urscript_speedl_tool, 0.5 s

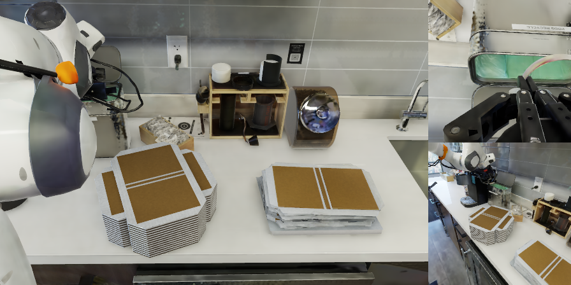R -336 494 869, -10 78 62, -99 0 -16, 4. Camera 777, 1 62 79, 100 -2 0

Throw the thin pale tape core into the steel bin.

speedl(in_tool([-0.050, -0.005, 0.089, 0.00, 0.00, 0.00]), a=5)
rq_move(254)
